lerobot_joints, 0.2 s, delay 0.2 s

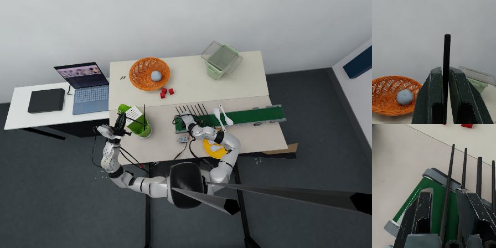R joints -70 -49 49 -16 103 40 -47, 351 -12 136, 68 39 -62, 50 -87 0, 21. L joints -29 72 38 -5 -88 48 -12, 327 254 361, 88 -41 23, -45 -87 20, 6. Camera 53 -4 987, 30 -2 -95, -12 -99 -1
{"right_j1.pos": -70.4, "right_j2.pos": -48.9, "right_j3.pos": 48.5, "right_j4.pos": -15.6, "right_j5.pos": 103.3, "right_j6.pos": 40.3, "right_j7.pos": -46.6, "right_grip.pos": 26, "left_j1.pos": -29.4, "left_j2.pos": 71.7, "left_j3.pos": 37.8, "left_j4.pos": -5.0, "left_j5.pos": -88.4, "left_j6.pos": 47.8, "left_j7.pos": -12.4, "left_grip.pos": 7}

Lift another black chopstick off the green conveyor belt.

{"right_j1.pos": -65.3, "right_j2.pos": -44.4, "right_j3.pos": 46.1, "right_j4.pos": -16.4, "right_j5.pos": 102.7, "right_j6.pos": 39.5, "right_j7.pos": -55.5, "right_grip.pos": 27, "left_j1.pos": -28.0, "left_j2.pos": 75.2, "left_j3.pos": 39.7, "left_j4.pos": -1.0, "left_j5.pos": -85.0, "left_j6.pos": 48.6, "left_j7.pos": -17.3, "left_grip.pos": 0}
